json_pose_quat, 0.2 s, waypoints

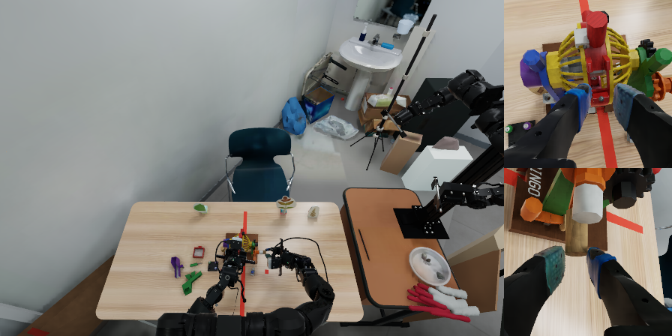R 350 -128 97, 45 74 -50, 76 -4 64, 15. L 333 -1 189, 75 -13 -65, -18 -98 -1, 18. Camera -68 -62 1273, 62 0 -78, -1 -100 -1
{"right": {"position": [0.350, -0.128, 0.097], "rotation": [0.048, -0.518, -0.693, -0.500], "gripper": 0.015}, "left": {"position": [0.333, -0.001, 0.189], "rotation": [0.034, 0.905, -0.085, 0.415], "gripper": 0.018}}

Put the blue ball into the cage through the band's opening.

{"right": {"rotation": [0.048, -0.517, -0.693, -0.500], "gripper": 0.000}, "left": {"position": [0.315, 0.018, 0.174], "rotation": [0.037, 0.906, -0.083, 0.414], "gripper": 0.023}}
